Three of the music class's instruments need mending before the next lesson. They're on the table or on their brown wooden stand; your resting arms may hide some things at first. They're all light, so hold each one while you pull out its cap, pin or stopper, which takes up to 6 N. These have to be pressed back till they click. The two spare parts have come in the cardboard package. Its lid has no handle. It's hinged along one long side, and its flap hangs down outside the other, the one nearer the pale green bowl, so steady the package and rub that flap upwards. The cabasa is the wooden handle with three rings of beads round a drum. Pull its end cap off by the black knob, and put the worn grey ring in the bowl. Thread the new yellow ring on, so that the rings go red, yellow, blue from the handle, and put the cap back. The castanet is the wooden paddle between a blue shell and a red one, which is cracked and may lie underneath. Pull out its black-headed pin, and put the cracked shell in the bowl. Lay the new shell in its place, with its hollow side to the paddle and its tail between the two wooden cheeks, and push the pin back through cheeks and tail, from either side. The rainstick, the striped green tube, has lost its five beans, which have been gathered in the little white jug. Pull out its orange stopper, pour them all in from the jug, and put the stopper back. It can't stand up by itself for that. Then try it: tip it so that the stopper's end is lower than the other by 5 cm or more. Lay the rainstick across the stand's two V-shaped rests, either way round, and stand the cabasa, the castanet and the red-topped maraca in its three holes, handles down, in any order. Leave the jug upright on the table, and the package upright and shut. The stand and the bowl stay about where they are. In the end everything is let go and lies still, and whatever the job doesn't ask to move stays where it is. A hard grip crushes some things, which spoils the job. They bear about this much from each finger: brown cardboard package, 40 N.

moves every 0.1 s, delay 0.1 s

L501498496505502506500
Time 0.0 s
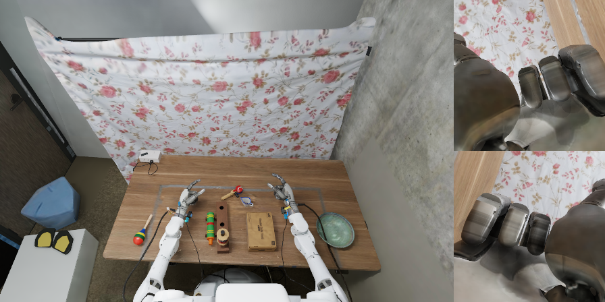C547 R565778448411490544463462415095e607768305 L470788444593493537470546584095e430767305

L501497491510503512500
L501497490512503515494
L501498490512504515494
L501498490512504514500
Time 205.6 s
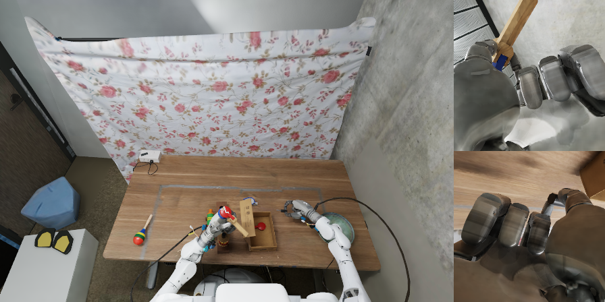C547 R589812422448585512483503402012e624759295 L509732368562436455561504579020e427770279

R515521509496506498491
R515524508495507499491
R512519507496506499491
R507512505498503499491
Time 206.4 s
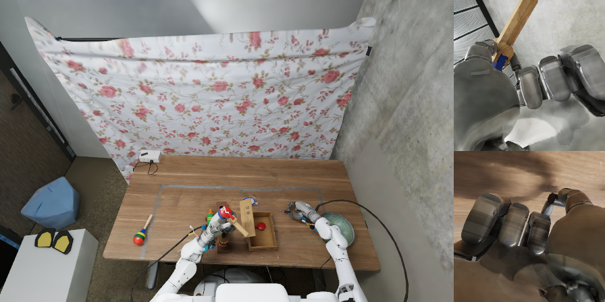C547 R596824426452587512473498404012e621760300 L509732368562436455561504579020e427770279

R500509500
R500509500
R500508500
R499506500
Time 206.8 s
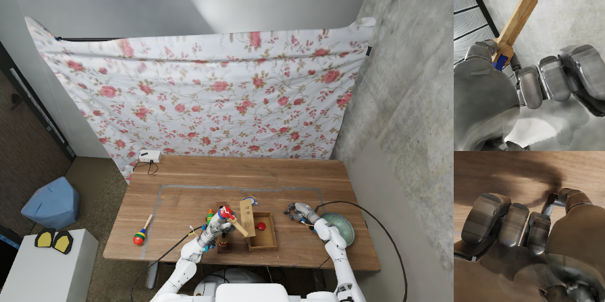C547 R596827426452587512472498404012e620761301 L509732368562436455561504579020e427770279

R499505500
R499503500500500500524
R500503499499500500524
R500503498499500500517
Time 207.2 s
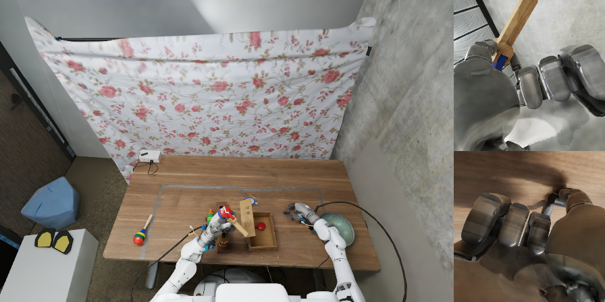C547 R596828427452587512472498404021e620761302 L509732368562436455561504579020e427770279

R499503498
R499503498
R499503498
R499503498
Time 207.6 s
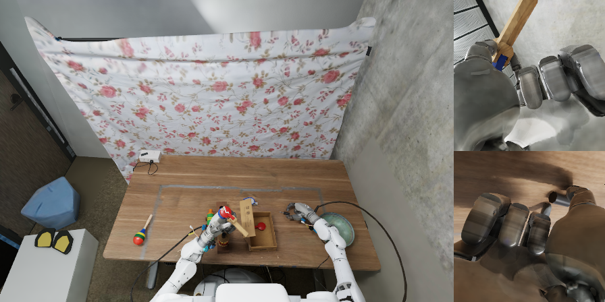C547 R596828427452587512472498404031e620761301 L509732368562436455561504579020e428770279

R500503498
R500503498
R499503498
R499503499
R500503499
R500503498
R499503499
R499503499
R500503498
R500503498
R499503499
R499503499
R500503498
R504489497 L500501508500492500490
R508476496 L500501517500485500490
R505464496 L498501519500483500490
R500459497502499499500 L498501519499483500490
R496474497 L498501512499489499490
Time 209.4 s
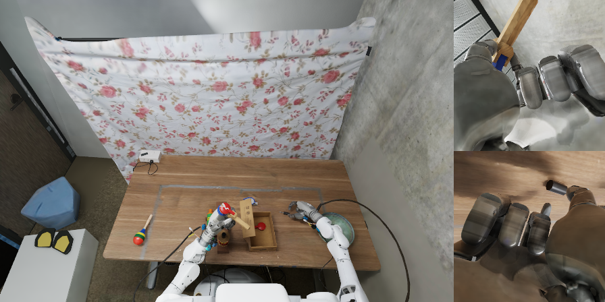C547 R597819425452587510472496404031e622760298 L509732374570437468545505589020e432772277

R493476496502498500500 L499501508500491499490
R488471494501498500500 L499501510500490500490
R485463494502497499500 L499501512499489500490
R490473496502497499500 L499501508500493500490
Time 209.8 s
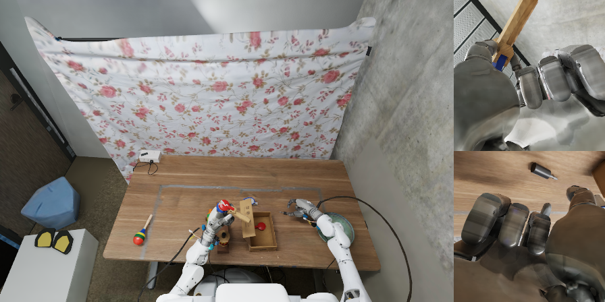C547 R593809423452587510475497403031e625758294 L509732378574437479531505595020e436774275

R489474495501497499505 L499501508500492499490
R487470494500498499505 L499501511500490500490
R483462494502497500500 L499501512500489499490
R489473496502498500500 L499502508500492499490
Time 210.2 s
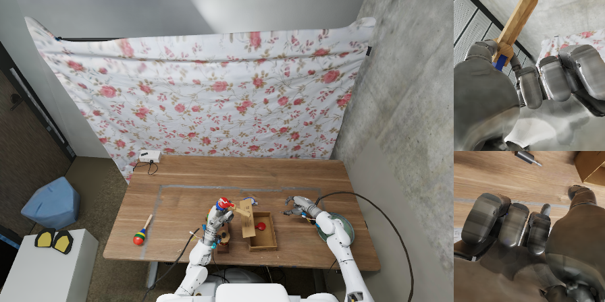C547 R587799420452587508478497402035e627757291 L509732382577437488519505598020e441775274

R489475495502498499500 L499501509499492500490
R486471494501497499500 L500501511499490500490
R482464493502496499500e509490499 L499501512500489499490
R489473497e508491500 L499501508500493499490
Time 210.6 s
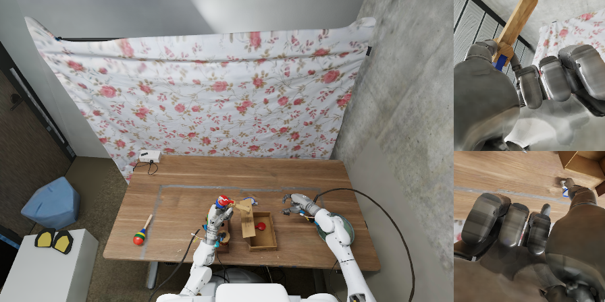C547 R582789417452587507482498402035e628755290 L509733387578437499506505600020e446777274

R489474495501498499508 L500500504
R485471493501497499508
R481464493502496499500
R488474496
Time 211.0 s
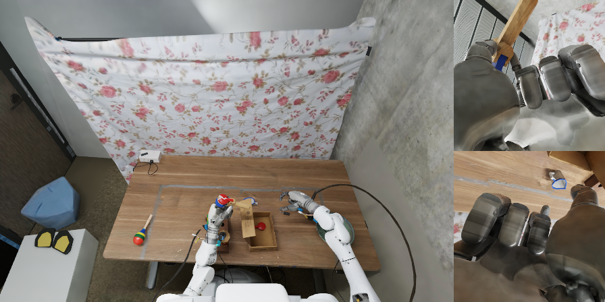C547 R576779415453588506485498401041e630753290 L508733388577437502502505600020e449777274

R488473497502498500500
R484469495502497500500
R480463493502496499500
R487472496502497499500
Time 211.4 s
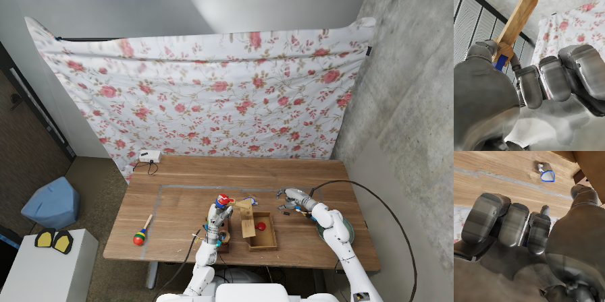C547 R570770412452588504488499401042e631752291 L508733388577436502502505600020e449777274

R486472496503497499506
R483470494502497499506
R478464492502496499500
R485474496502497499500
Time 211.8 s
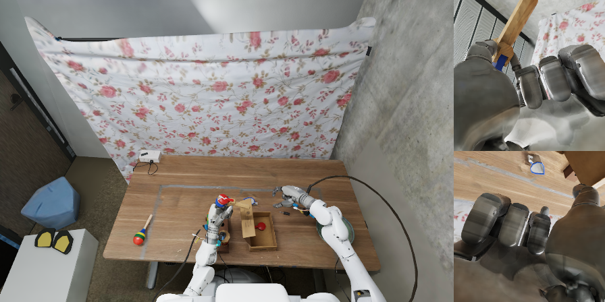C547 R564760409453588503492500400046e632750294 L508733388577436502502505600020e449777274

R484475495502497499500
R481473493502497499500
R476466491503496499500
R483476495502497499500
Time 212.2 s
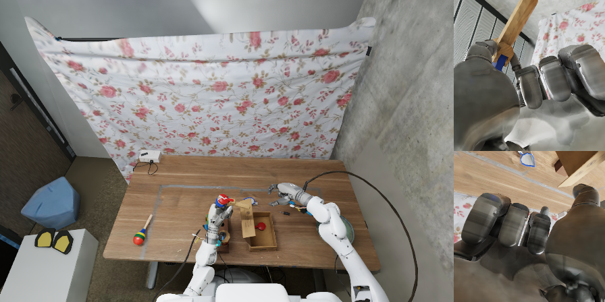C547 R557751406453588502496501400047e633747299 L508733388577436502502505600020e449777274

R482477495502496499508
R477475494501496499508
R472469492502495499505
R481476495503497499500
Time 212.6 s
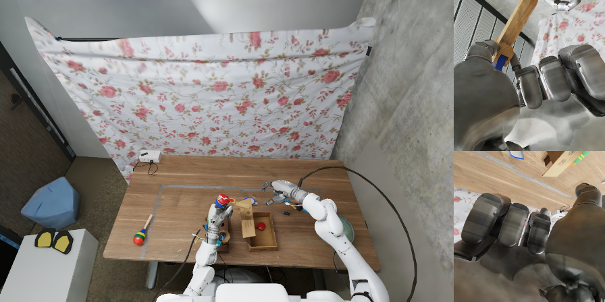C547 R549743403454589500500501400054e633745305 L508733388577436502502505600020e449777274

R480478495503497499500
R476478493502496499500
R470473491502495499500
R479479495502496500500e500486519
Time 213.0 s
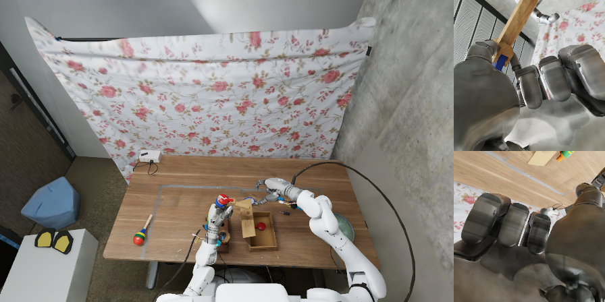C547 R540735400455589499505502400054e632741313 L508733388577436502502505600020e449777274

R478480494502496500507e498486520
R475480493502496499507
R468476490503495499500
R477481493503496499500
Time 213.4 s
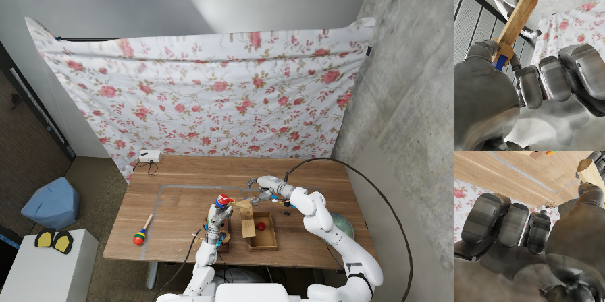C547 R531729397455589498510502400060e630737322 L508733388577436502502505600020e449777274

R477482493502496499500
R472482492502496499500
R467480489503494499500
R476484491502495499500
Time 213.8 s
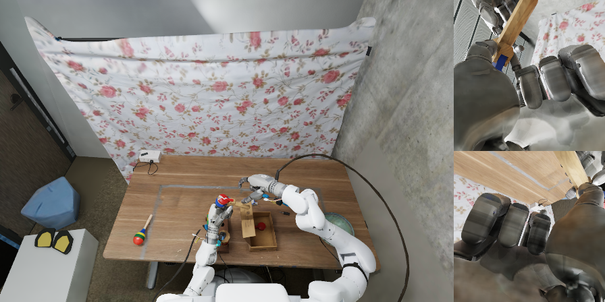C547 R521723394456590497515504401060e626733331 L508733388577436502502505600020e449777274

R481487494502497500500
R482488495502497500500
R482490494501497499500
R486491496501498499500
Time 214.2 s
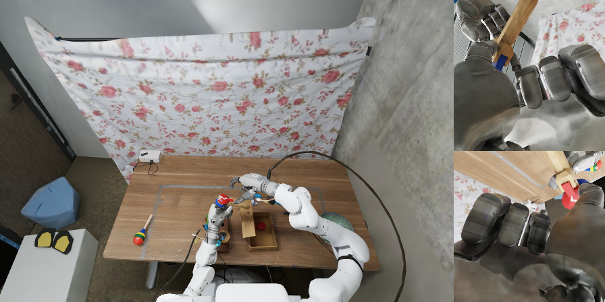C547 R513719391457590496519505402060e621730338 L508733388577436502502505600020e449777274

R489492497
R491493497501498500500
R492494497
R493494498e500492504
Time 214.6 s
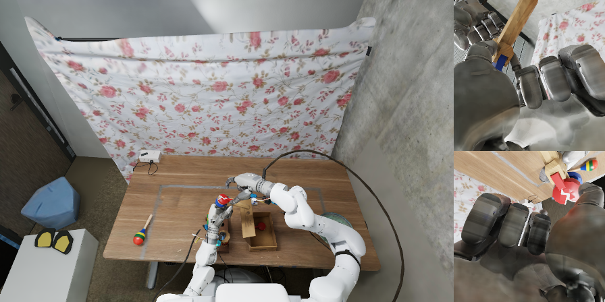C547 R509717390457590495521505402060e619727342 L508733388577436502502505600020e449777274

R494495499501499500500e500491504
R494494499
R497496500
R498496500
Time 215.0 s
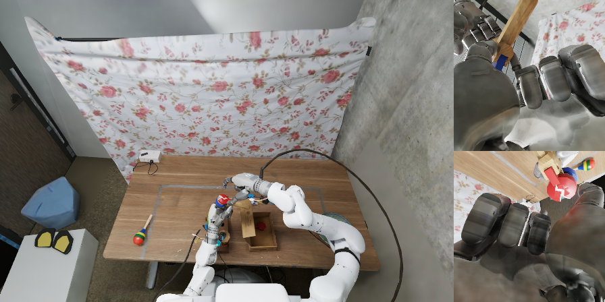C547 R506716389457590495523505403060e618725343 L508733388577436502502505600020e449777274

R500497501
R500497501
R500498501
R500498501
R500498500
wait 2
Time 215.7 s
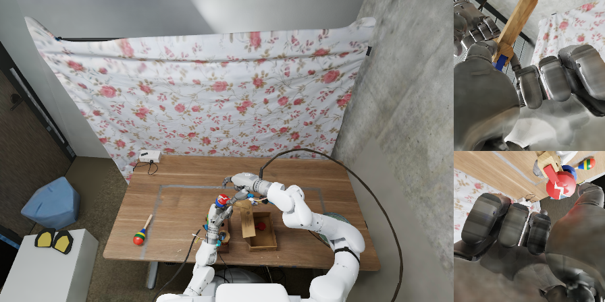C547 R506715389457590495523505403060e618724344 L508733388577436502502505600020e449777274

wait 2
R497507501501500499505
R495513501501500499505
R494517500
R495515499
R497510499
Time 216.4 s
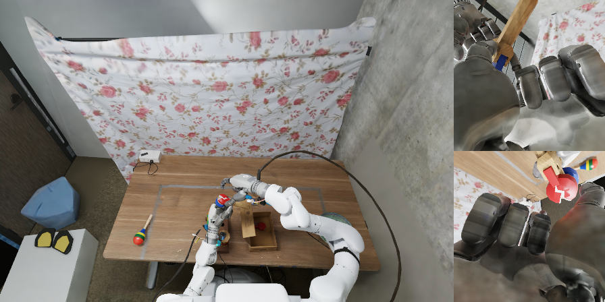C547 R504719390458591497523507403064e617726343 L508733388577436502502505600020e449777274

R498508499
R497508500
R496510499
R496510498
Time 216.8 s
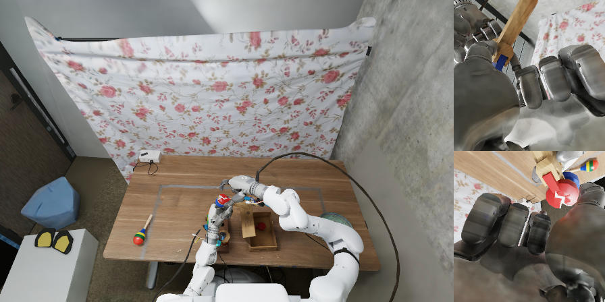C547 R503721390458591497522507403064e617727343 L508733388577436502502505600020e449777274

R497507498
R498505499
R498505499
R498504499500500500460
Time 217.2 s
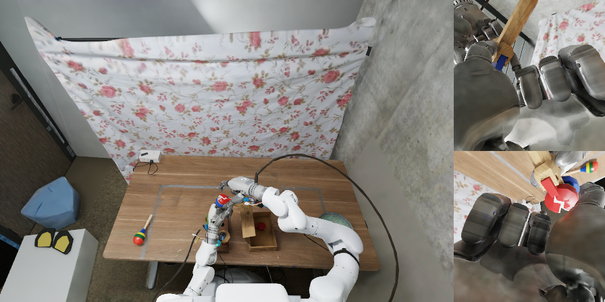C547 R503723390458591497522507403064e617728343 L508733388577436502502505600020e449777274

R498503499500500500460
R499502499500500500460
R499501500500500500460
R500501500500500500460
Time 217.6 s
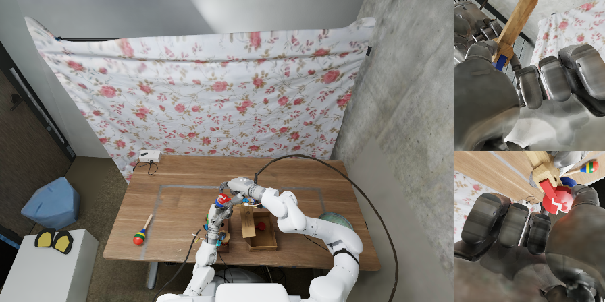C547 R502724389458591497523507403044e617728342 L508733388577437502502505600020e449777274

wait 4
R504491500
R509481500
R517479502
R522483503501502499490 L499501501
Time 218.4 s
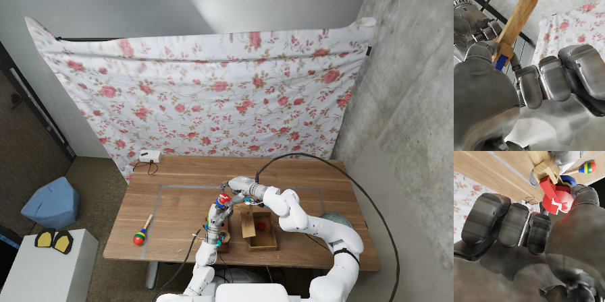C547 R504721389458591496523506403044e618727342 L509732388577437501502505600020e449777274

R530497503500503499490
R534507502500503499490
R538513502499504498490
R526509501499503499490
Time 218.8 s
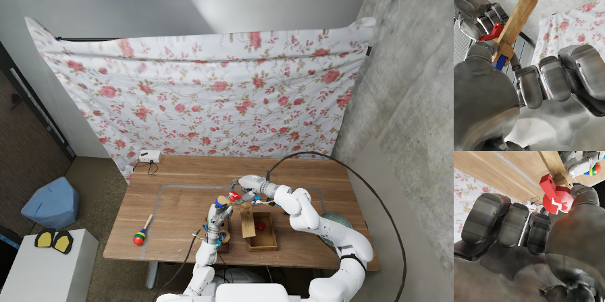C547 R515720390460591497520506402044e625727336 L509732388577436502502505600020e449777274

R526509501500503499490
R530511500500503498490
R537514502500504498490
R525509501500503499490
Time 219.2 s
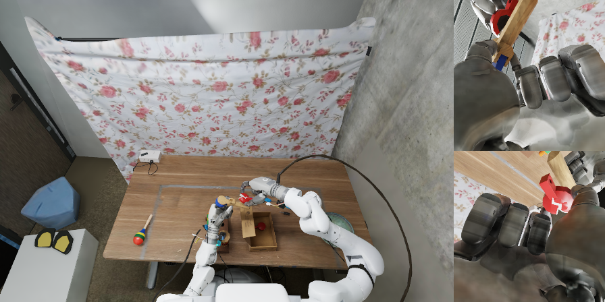C547 R526724390461592498517505402044e631729326 L509733388577436502502505600020e449777274

R526511501499503499490
R530512501499503499490
R537515502499504498490
R526511501499503499490
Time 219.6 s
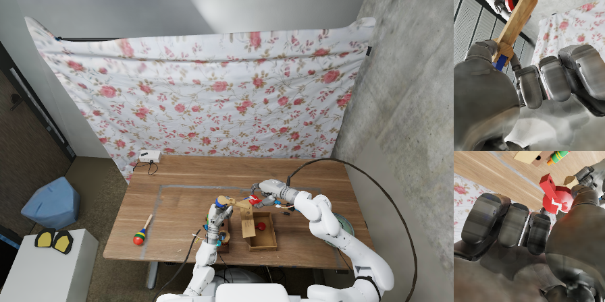C547 R537728390463593499514505401044e636732315 L509733388577436502502505600020e449777274

R526512501499503499490
R530514500499503499490e507504471
R537517501499504498490e506506467
R526513501499503498490
